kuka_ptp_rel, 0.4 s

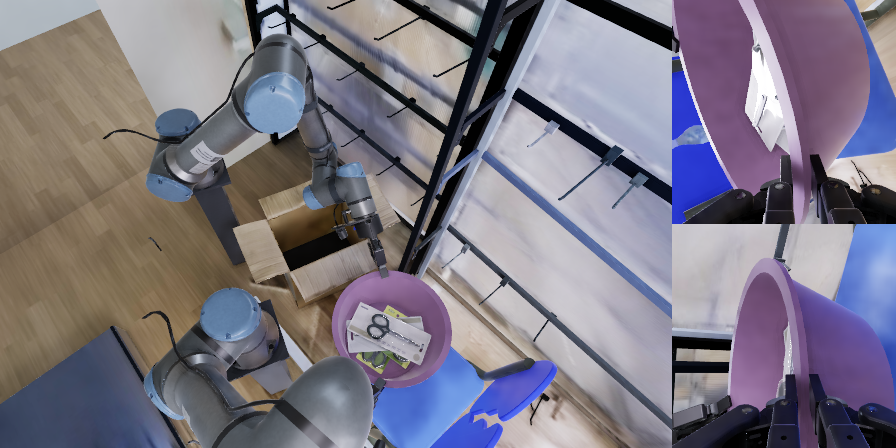R joints -149 -133 -147 14 157 -8, 261 -514 612, 80 45 -40, -25 -35 -90, 10. L joints -112 -138 -119 18 38 151, 400 -247 601, -1 -85 -53, 17 52 -84, 14. Camera 108 -606 1639, 19 47 -86, 93 -38 0

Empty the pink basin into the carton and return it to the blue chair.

R: PTP_REL {A1 1.50, A2 0.74, A3 -1.29, A4 -0.97, A5 0.11, A6 -1.33}
R: GRIP(0.2)
L: PTP_REL {A1 1.32, A2 1.60, A3 -4.37, A4 3.31, A5 0.87, A6 -0.78}
L: GRIP(0.2)
